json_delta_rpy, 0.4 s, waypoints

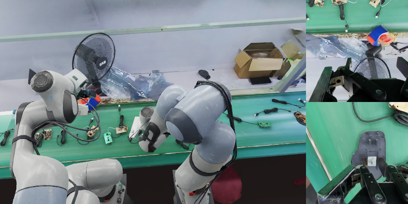R 266 -18 19, 0 0 -100, 97 -26 0, 29. L 352 288 404, 47 1 -88, 1 100 1, 88. Camera -194 -30 1113, 56 -2 -82, -7 -100 -3

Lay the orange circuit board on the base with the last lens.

{"right": {"position": {"x": -0.2, "y": -0.2, "z": 0.9}, "rotation": {"roll": 0.4, "pitch": -0.3, "yaw": 0.0}, "grip": 0.34}}
